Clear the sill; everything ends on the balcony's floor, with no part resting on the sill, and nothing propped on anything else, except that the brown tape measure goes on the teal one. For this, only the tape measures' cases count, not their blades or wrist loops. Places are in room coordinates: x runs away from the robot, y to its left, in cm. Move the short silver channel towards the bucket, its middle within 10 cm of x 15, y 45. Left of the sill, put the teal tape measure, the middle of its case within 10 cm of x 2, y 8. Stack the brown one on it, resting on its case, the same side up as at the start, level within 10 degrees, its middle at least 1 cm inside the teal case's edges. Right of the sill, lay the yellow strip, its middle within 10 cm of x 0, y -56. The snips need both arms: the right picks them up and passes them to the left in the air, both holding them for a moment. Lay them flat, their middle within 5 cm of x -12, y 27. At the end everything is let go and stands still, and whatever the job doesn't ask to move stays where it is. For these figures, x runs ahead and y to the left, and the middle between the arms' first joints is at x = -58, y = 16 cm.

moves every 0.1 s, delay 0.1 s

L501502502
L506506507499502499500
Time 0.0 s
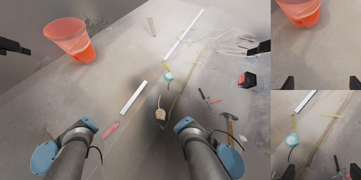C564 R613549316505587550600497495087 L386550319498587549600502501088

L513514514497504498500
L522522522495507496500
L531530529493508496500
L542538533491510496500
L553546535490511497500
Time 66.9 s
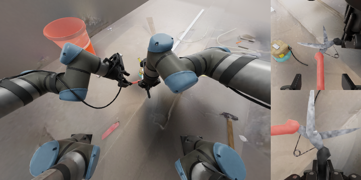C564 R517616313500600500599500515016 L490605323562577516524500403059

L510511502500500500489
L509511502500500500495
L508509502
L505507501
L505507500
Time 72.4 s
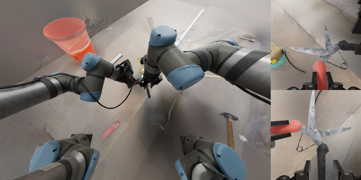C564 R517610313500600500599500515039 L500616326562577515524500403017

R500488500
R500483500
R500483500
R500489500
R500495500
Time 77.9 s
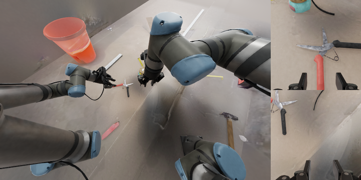C564 R517603313500600500599500515039 L453645340562577515524500403050

L496495500
hold
hold
hold
hold
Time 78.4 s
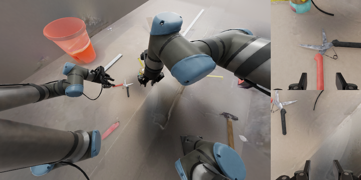C564 R517603313500600500599500515039 L452644340562577515524500403050

hold
hold
hold
hold
hold
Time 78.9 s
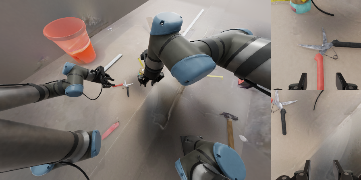C564 R517603313500600500599500515039 L452643340562577515524500403050

hold
hold
hold
hold
hold
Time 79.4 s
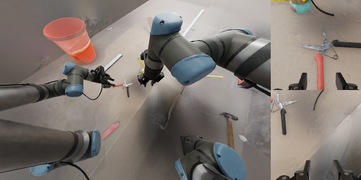C564 R517603313500600500599500515039 L452643340562577515524500403050

done
